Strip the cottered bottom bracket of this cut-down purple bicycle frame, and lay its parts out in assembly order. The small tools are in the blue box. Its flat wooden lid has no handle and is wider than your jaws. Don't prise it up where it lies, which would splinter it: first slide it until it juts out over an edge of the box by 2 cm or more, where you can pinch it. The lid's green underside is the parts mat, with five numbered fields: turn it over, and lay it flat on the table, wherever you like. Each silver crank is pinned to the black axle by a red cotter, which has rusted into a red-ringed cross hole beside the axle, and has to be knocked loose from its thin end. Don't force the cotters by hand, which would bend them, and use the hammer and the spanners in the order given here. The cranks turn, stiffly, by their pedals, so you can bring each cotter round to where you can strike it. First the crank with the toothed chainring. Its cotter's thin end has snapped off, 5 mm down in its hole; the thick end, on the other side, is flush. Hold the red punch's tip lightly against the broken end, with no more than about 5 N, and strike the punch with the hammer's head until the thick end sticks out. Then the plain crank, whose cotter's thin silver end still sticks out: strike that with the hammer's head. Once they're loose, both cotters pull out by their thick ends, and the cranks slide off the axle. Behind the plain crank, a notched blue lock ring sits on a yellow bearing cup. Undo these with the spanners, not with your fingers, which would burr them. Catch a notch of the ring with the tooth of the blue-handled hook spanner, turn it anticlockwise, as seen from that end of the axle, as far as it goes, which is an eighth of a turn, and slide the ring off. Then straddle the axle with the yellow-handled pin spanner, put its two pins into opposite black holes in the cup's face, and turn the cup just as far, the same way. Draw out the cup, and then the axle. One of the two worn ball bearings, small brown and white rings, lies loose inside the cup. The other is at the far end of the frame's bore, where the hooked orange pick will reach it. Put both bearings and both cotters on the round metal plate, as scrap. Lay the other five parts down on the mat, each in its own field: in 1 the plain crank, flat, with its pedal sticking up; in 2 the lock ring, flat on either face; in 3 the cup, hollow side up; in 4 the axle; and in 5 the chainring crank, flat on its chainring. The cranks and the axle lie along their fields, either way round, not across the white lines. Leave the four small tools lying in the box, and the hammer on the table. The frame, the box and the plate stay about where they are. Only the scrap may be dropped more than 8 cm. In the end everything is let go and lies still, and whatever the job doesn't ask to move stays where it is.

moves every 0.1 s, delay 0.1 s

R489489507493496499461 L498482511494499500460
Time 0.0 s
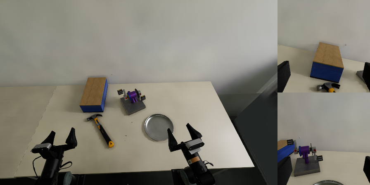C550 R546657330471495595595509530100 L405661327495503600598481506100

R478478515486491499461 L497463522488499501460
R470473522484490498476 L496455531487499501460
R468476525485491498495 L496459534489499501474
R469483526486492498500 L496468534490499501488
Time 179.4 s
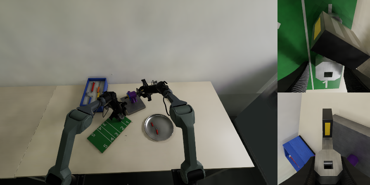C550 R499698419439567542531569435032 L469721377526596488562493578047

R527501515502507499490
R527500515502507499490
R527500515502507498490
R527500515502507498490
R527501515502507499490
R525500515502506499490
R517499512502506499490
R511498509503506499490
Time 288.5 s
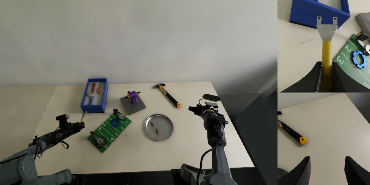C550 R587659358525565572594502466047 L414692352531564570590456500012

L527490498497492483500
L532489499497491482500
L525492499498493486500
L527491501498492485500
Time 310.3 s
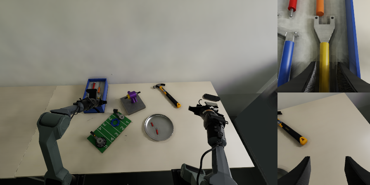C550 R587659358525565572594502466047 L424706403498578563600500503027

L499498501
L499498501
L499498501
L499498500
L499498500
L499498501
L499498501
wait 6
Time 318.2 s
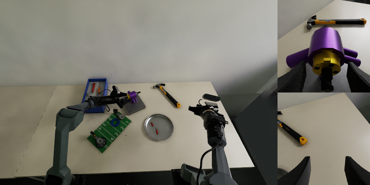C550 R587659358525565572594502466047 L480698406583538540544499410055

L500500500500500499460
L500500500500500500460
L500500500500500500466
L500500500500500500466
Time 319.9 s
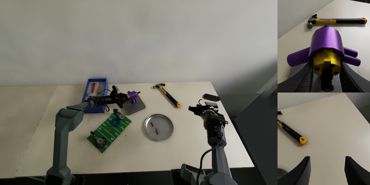C550 R587659358525565572594502466047 L480697406582539541545498411035

L489498496
L488498495501500499490
L487498494
L488498495
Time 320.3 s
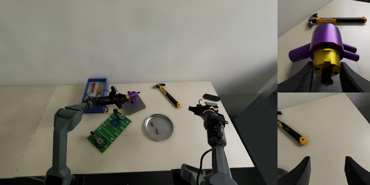C550 R587659358525565572594502466047 L477698405582539541545499411035

L489494496
L489493495
L489493495
L489493495502501498490
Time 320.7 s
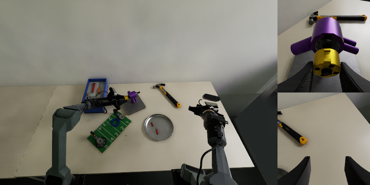C550 R587659358525565572594502466047 L474699404582539542546498411035

L490493495502502498490
L489493495502501497490
L489492495502501497490
L490492495502501497490
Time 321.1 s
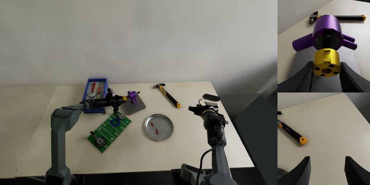C550 R587659358525565572594502466047 L472699402583537542546498411035

L490492495503501497490
L490491494503501496490
L490491494504502495490
L491491495503502495490
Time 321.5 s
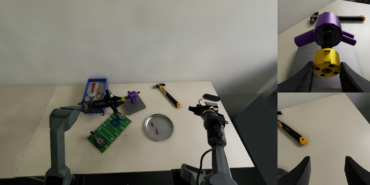C550 R587659358525565572594502466047 L470700401583535542546498411035

L491490495503501496490
L491492494503501496490
L491493493503501496490
L491492494503502496490
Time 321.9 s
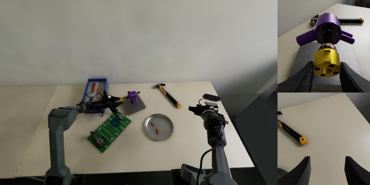C550 R587659358525565572594502466047 L467699400585532543546498411035

L494492495502501497490
L496492497501501498490
L498493497
L498492497
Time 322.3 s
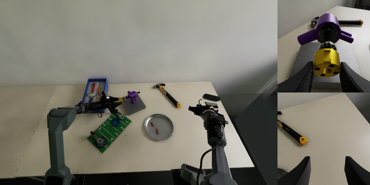C550 R587659358525565572594502466047 L466699400585530544546498411035

L498492497
L498492497
L499493498
L499496498
L500499498
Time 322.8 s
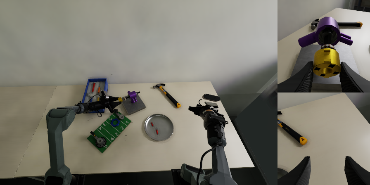C550 R587659358525565572594502466047 L465697399585528544546499411035

hold
hold
hold
hold
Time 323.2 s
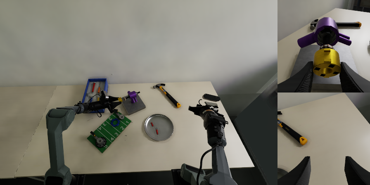C550 R587659358525565572594502466047 L465697399586528543545499411035

R485502502498498506511 L501497495
R470504504496496512511 L503493490501501499490
R465504504495495514506 L504492489
R461506504493495516500 L504490487499500499490
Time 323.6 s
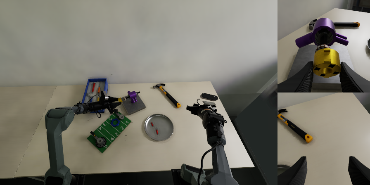C550 R580660359517568571595508469058 L466696396586528542544499410035

R457507504492495517500 L503488486497499498490
R463506504493496515500 L504489487496498497490
R462506503493496515500 L505489485493498496490
R459506504493495516500 L506488483491497495490
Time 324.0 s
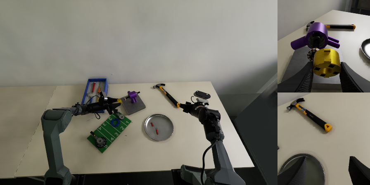C550 R569661360504574567594520473058 L465693392586528542545496411035

R463505503493495515500 L506489485492498495490
R462505503493495516500 L506488484491497495490
R458505503492495517500 L506488483490497495490
R463504503493495514500 L506489485491497495490
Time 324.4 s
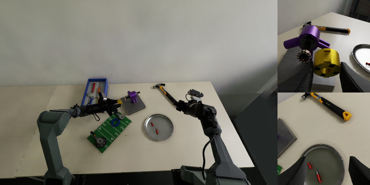C550 R556663362485579560591535476058 L467688386586527542547484413035

R461504502493495515500 L507489485491497495490
R458504503493495516500 L508489483490497495490
R463503502493495514500 L508491485491497496490
R461503502493495515500 L509491485491497496490
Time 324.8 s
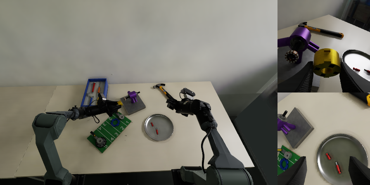C550 R545664363472579554586546478058 L468684381587526542548475416035

R458503503493494517500 L510491485491496496490
R462503502493495515500 L509493488492497497490
R461503502493494515500 L510492487491497497490
R458502502493493516500 L511492486491496497490
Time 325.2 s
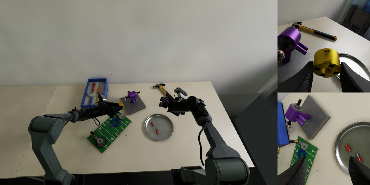C550 R532666364455577545578559477058 L472679375588525541548465420035

R462501502494494514500 L510493488492496498490
R460501502494494515500 L511493488491497497490
R457501502494493516500 L511492487491496497490
R463501501495493514500 L510494488492497497490
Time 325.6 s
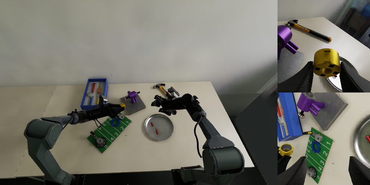C550 R519667365441572537569569476058 L475676370588525541548456424035

R461501501494493515500 L506498493495497499490
R458500502493493516500 L503501499497498500490
R462499501494493515500 L501503502498498501490
R461499500494493515500 L501503502
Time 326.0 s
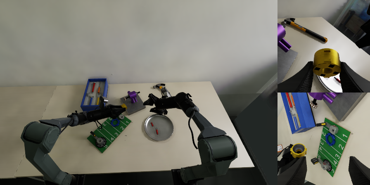C550 R507669367429564529558577474058 L477674368588525541548453426035

R462498500495493515500 L501503502
R463498500495493515500 L501502502
R474497499497495511500 L501502502
R478497499498496509500
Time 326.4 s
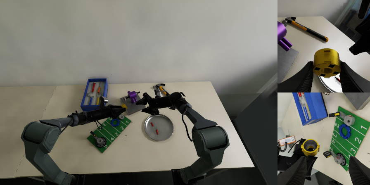C550 R497670367419555522549583471058 L477675368587526542549452427035

R480496499498496508500
R480496499498496508500
R482496498498496508500
R485496498498496507500
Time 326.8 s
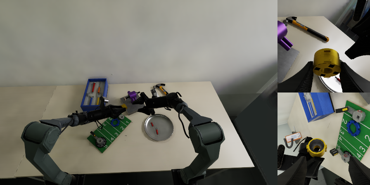C550 R493670368416551519544585470058 L477675368587526542550452428035

R486496498498496506500
R487496497499496506500
R487496497499496506500
R487496497499496506500
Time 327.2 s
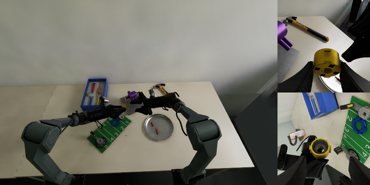C550 R489670368413547517540586469058 L477675368587526542550452428035

R490496497499497505500
R493495497500497503500
R495495496500497502500
R496495496500498502500
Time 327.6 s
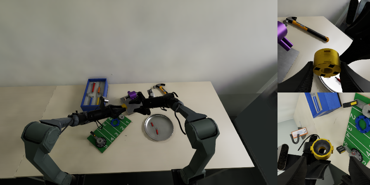C550 R487670369412545516539587469058 L477675368587526542550453427035

R496496495500498502500
R497497495500498502500
R497497496
R498498497
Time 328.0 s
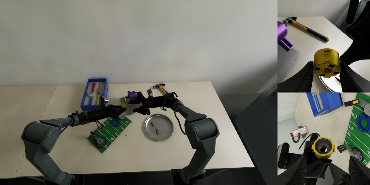C550 R487670368411544515538587469058 L477675368587526542550453427035

R499499498
hold
hold
hold
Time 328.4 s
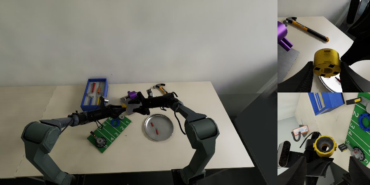C550 R486669368411543514538587469058 L477675368587526542550453427035

R490503502
R482505505
R480507507
R483508510
R486507511
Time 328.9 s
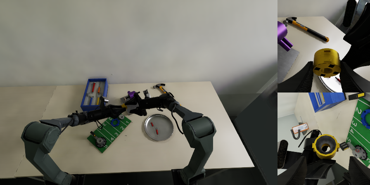C550 R481671367410543512538587469058 L477675368587526542550453427035

R488506510
R492504509
R493504509
R494504509
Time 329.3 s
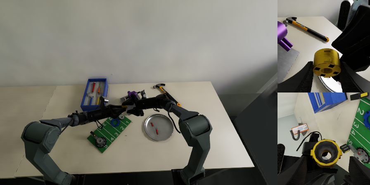C550 R477673368411543512538587469058 L477675368587526542550453427035

R493504508
R495503508
R496503508
R496503508
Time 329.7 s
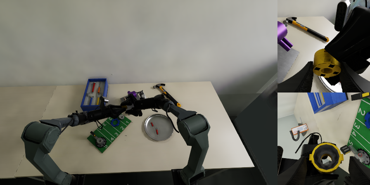C550 R475674368411543512538587469058 L477675368587526542550453427035

R497502508
R498501507
R500500507
R500500507
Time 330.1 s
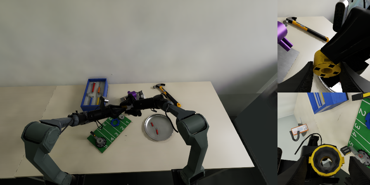C550 R474674368411543512538587469058 L477675368587526542550453427035

R500500507
R501500507
R501501505
R500501503
hold
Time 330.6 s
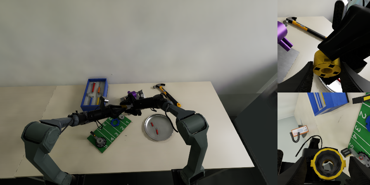C550 R474675370411543514538587469058 L477675368587526542550453427035

hold
hold
hold
R500500500500500499460
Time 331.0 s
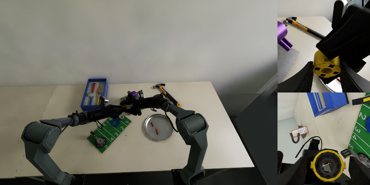C550 R474675370411544514538587469058 L477675368587526542550453427035

R500500500500500499460
R500500499500500499460
R500500499500500500460
R500500499500500500460
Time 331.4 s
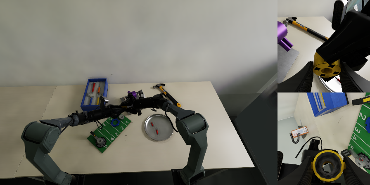C550 R474675370411544514538587469042 L477675368587526542550452428035

R500500499500500499460
hold
hold
hold
hold
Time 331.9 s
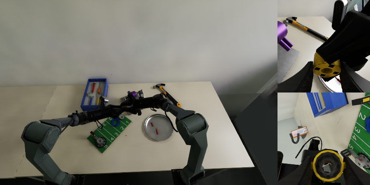C550 R474675370411544514538587469042 L477675368587526542550452428035

L500500499500500500518
L500500499500500500518
L500500499500500500514
hold
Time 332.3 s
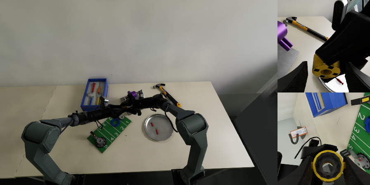C550 R474675370412545514539587469042 L477675368587526542550452428051

R501499501
R501499500
hold
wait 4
L488497495
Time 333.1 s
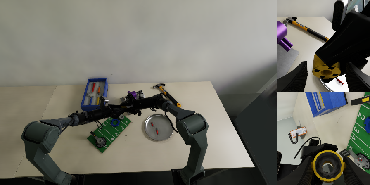C550 R473675370412545514539587470042 L477675368587526542550452428051

L477495490
L469492485
L466489484
L475498500504502503500
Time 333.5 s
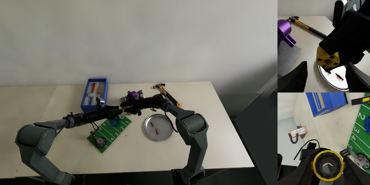C550 R473675370412545514539587470041 L469673365586527543551453428051

L484508517507503506500
L489514528510503509500
L491516534511504509500
L492517535511503510500
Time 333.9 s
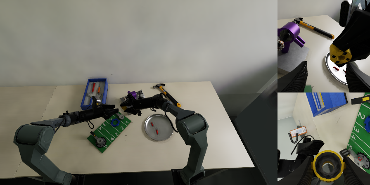C550 R473675370412545514539587470041 L465676371586529543551462423051

L492518535511503510500
R504507489505500494490 L494520534510503510500
R508515478509500488490 L495521533510502510500
R510522474513501484490 L498522532510502510500
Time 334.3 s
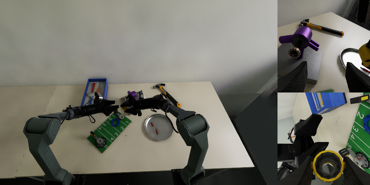C550 R475676366413547516542586472041 L464682381584532543551477417051

R510526474515500481490 L501522531510502510500
R508527478516500480490 L502521530510502509500
R506526482517500480490 L503521530509502509500
R503525485517499481490 L505521527508502509500
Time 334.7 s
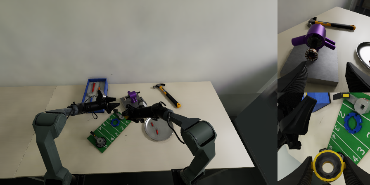C550 R477683357423560523558580486041 L464689391582535545551490414051

R502524487517499481490 L506520526508502508500
R500524490517499481490 L508515520505502506500
R498523492518499481490 L510511514503501504500
R496522495518498481490 L507506508
